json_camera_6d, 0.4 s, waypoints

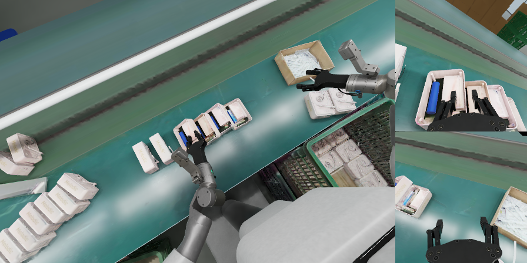R 410 -201 705, -64 -26 72, 61 -75 27, 72. L -19 17 739, -25 -78 58, 71 -55 -44, 30. Camera 815, 0 -30 -95
{"right": {"position": [0.410, -0.201, 0.705], "rotation": [-0.469, -0.608, -0.640, 0.608, -0.748, 0.266], "gripper": 0.072}, "left": {"position": [-0.019, 0.017, 0.739], "rotation": [-0.655, -0.305, -0.691, 0.714, -0.548, -0.435], "gripper": 0.030}}

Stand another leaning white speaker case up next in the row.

{"right": {"position": [0.410, -0.201, 0.705], "rotation": [-0.469, -0.608, -0.640, 0.608, -0.748, 0.266], "gripper": 0.072}, "left": {"position": [-0.009, 0.013, 0.758], "rotation": [-0.658, -0.316, -0.684, 0.718, -0.537, -0.443], "gripper": 0.007}}
